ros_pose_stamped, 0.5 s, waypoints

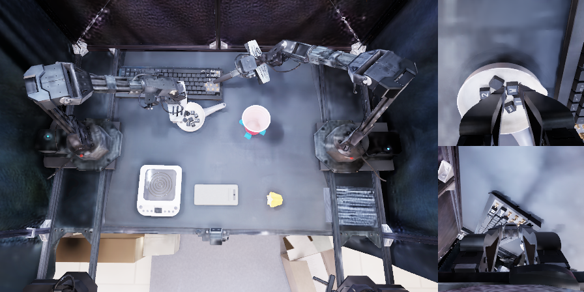R 273 -81 96, 5 67 -74, -85 -37 -39, 23. L 130 135 37, 1 0 -100, 100 -1 1, 14. Camera -254 -15 1004, 25 1 -97, 1 -100 -1
right_pose: {position: {x: 0.2727, y: -0.0806, z: 0.0959}, orientation: {x: -0.813, y: 0.459, z: 0.153, w: 0.324}}
right_gripper: {position: 0.0232}
left_pose: {position: {x: 0.1299, y: 0.1350, z: 0.0369}, orientation: {x: 0.709, y: 0.705, z: 0.004, w: 0.004}}
left_gripper: {position: 0.0139}

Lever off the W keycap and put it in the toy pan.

right_pose: {position: {x: 0.2715, y: -0.0821, z: 0.0955}, orientation: {x: -0.798, y: 0.489, z: 0.168, w: 0.311}}
right_gripper: {position: 0.0000}
left_pose: {position: {x: 0.1263, y: 0.1369, z: 0.0332}, orientation: {x: 0.711, y: 0.703, z: 0.007, w: -0.001}}
left_gripper: {position: 0.0267}
